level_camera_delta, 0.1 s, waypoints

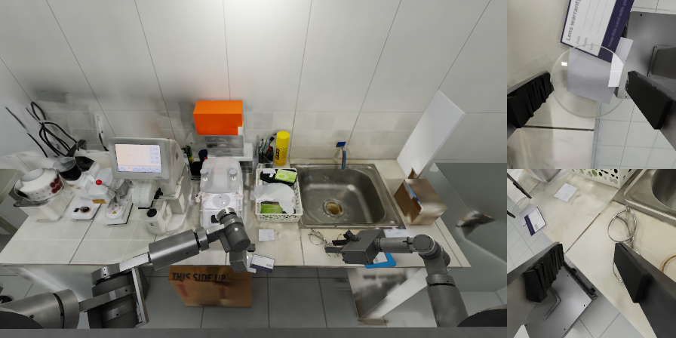R 297 844 424, -63 70 33, 70 31 65, 49. L -32 907 404, 15 99 0, 7 -1 -100, 72. Base. Camera 937, 0 71 70, 100 0 0

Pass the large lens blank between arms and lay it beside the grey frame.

R440492469530516492514 L508484511500482499497 B500500500
